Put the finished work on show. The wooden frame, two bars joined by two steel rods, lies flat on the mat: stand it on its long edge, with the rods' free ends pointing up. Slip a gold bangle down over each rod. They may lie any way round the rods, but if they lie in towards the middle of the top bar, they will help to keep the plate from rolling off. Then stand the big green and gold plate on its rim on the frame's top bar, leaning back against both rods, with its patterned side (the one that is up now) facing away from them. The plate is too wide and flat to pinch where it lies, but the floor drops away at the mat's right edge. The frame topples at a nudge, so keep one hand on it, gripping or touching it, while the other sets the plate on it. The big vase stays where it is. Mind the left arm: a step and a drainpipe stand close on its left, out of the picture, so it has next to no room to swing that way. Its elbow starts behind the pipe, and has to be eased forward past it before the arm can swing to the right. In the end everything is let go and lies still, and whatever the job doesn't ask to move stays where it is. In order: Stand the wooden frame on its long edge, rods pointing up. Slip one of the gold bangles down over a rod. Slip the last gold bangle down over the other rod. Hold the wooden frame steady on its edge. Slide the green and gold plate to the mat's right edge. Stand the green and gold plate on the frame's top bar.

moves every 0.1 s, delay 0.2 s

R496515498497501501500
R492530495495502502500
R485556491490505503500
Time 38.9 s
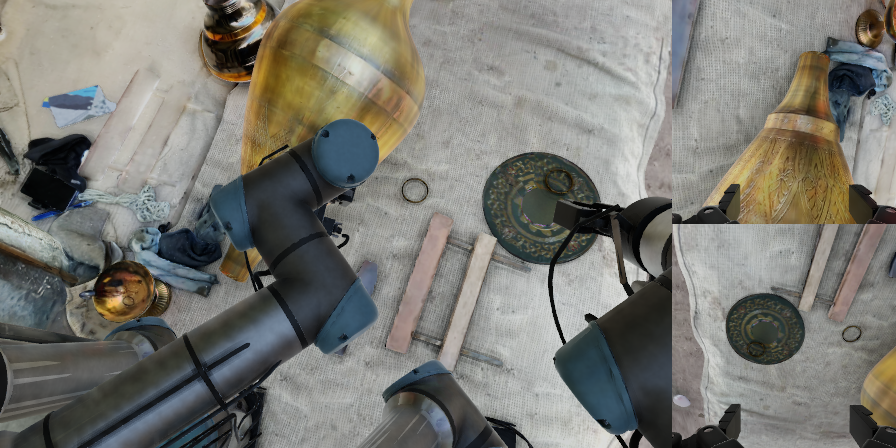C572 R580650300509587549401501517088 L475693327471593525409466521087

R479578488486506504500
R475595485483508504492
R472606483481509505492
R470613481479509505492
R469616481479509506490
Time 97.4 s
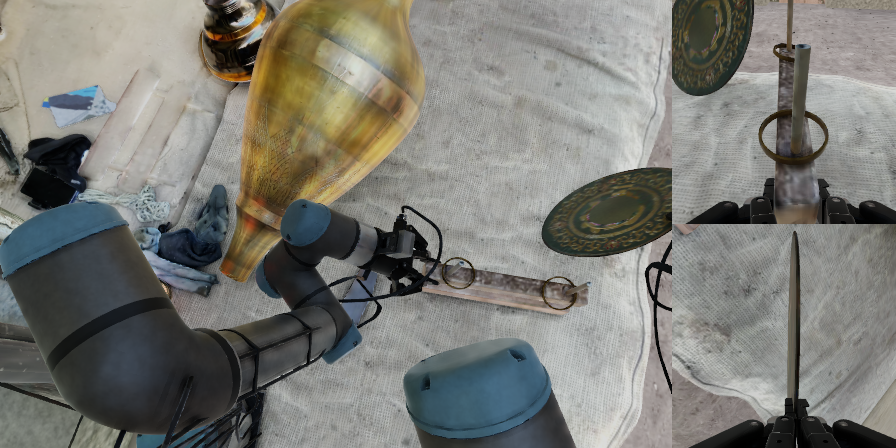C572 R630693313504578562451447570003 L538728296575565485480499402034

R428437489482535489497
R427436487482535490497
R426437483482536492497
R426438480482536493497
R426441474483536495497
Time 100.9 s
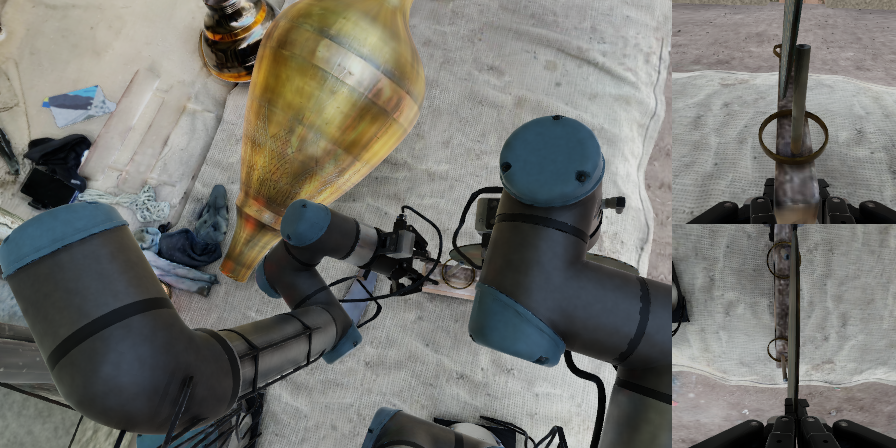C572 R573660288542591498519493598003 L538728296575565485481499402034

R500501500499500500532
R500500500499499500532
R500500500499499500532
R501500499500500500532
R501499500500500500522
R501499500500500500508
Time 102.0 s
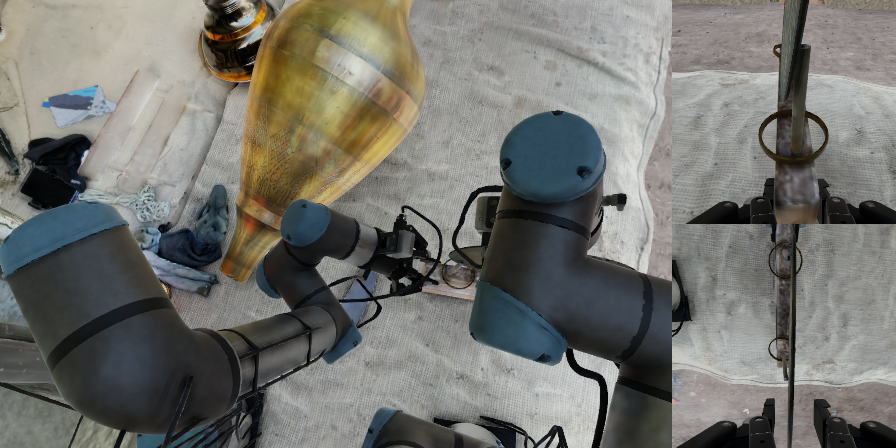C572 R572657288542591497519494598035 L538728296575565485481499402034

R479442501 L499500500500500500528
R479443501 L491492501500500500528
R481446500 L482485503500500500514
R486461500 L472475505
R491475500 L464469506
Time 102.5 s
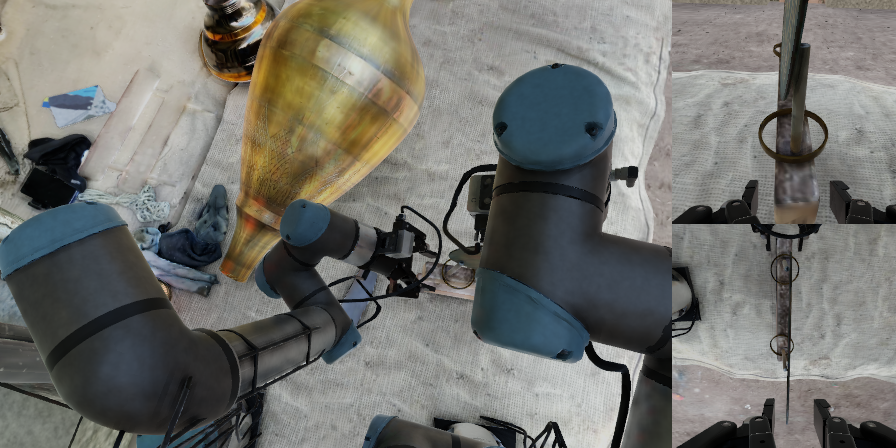C572 R566642289542591497519494598035 L536727297575565485481499402062

R495487500 L464469506
R497494500 L466470506
R499498500 L475478504
L484486503
L491492501
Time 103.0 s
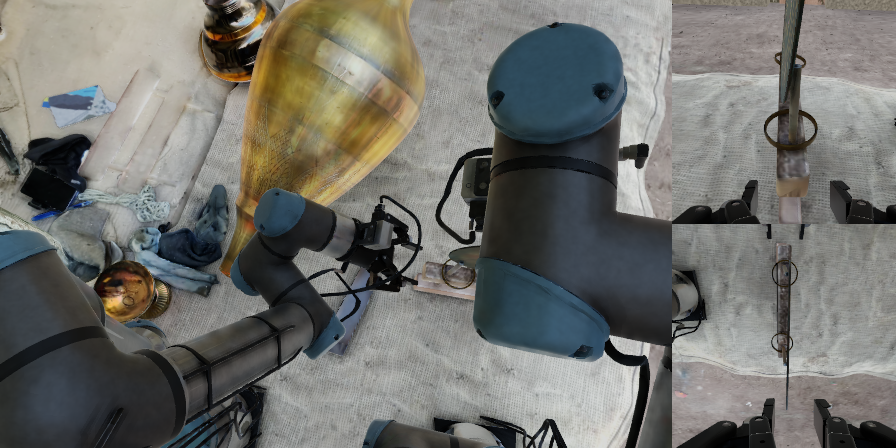C572 R564635289542591497519494598035 L527719299575565485481499402062

R501502500 L496496500
R501502500 L498498500
R501502500
hold
hold
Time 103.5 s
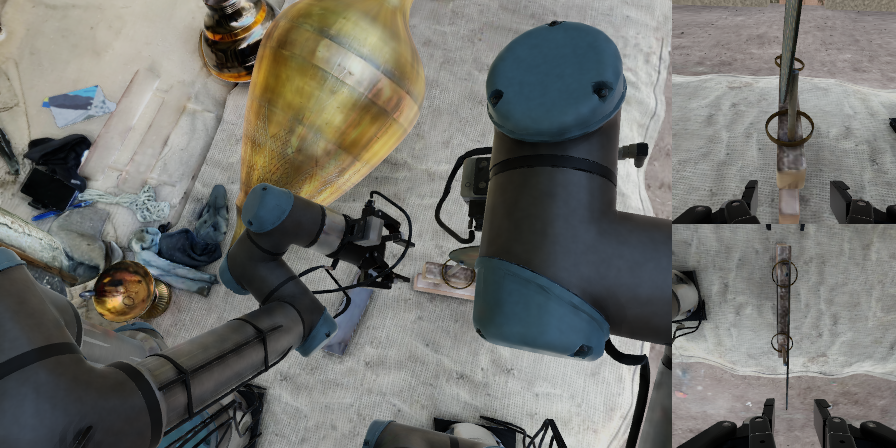C572 R564635289542591497519494598035 L524717299575565485481499402062

hold
hold
hold
hold
hold
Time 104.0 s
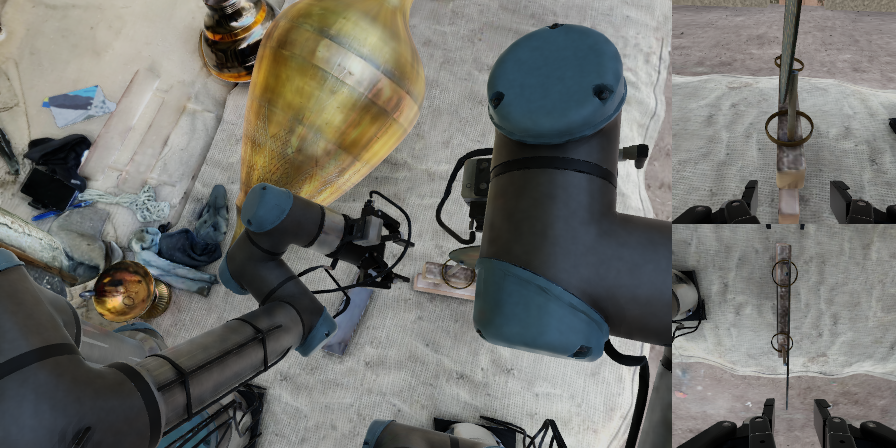C572 R564635289542591497519494598035 L524717299575565485481499402062

hold
hold
hold
hold
hold
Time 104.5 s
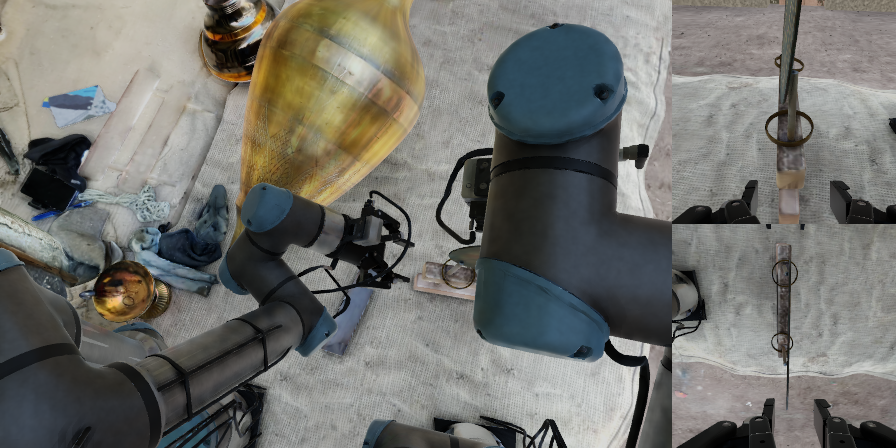C572 R564635289542591497519494598035 L524717299575565485481499402062

hold
hold
hold
hold
hold
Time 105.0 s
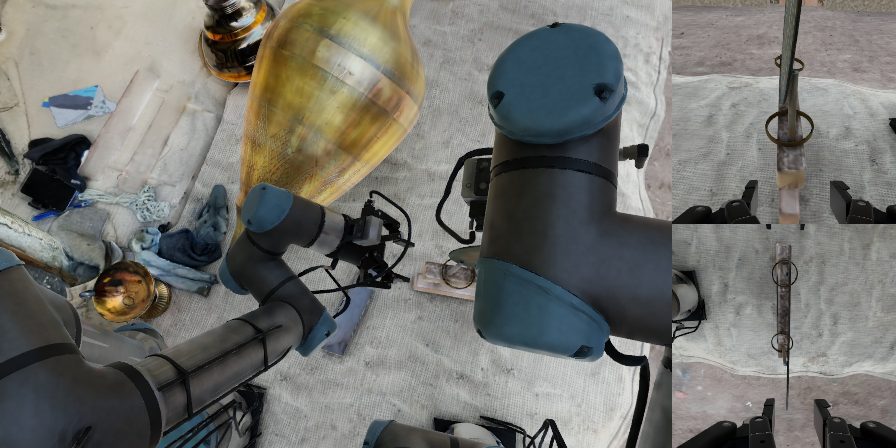C572 R564635289542591497519494598035 L524717299575565485481499402062

done
